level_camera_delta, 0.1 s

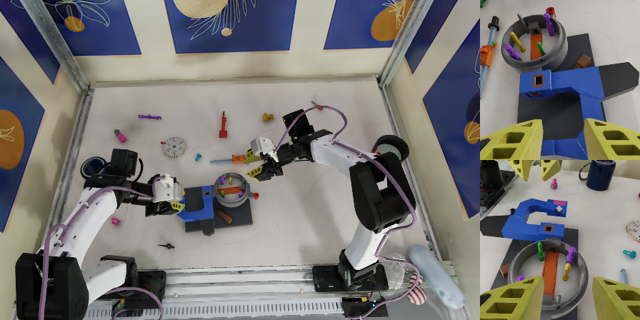R 14 827 461, -91 39 -16, -21 -7 98, 34. L -171 840 370, 76 64 14, 6 15 -99, 29. Camera 977, -1 86 51, 100 1 0

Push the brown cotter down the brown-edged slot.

R541520497489494504506 L509499505507502518499
